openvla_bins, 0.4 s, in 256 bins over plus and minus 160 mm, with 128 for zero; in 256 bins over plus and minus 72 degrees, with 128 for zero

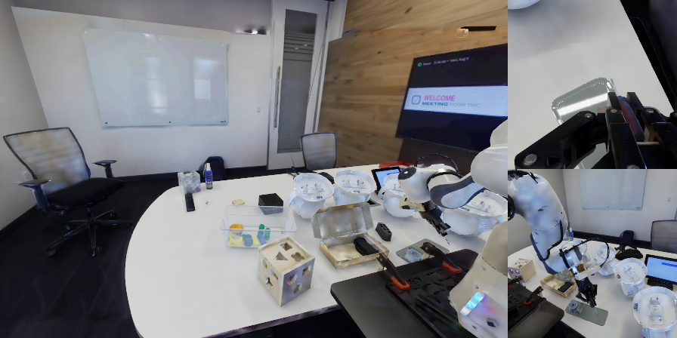R 818 273 889, 62 75 23, -4 33 -94, 14. Camera 655, 3 -94 -35

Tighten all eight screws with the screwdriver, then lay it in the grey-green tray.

128 128 129 128 128 128 0
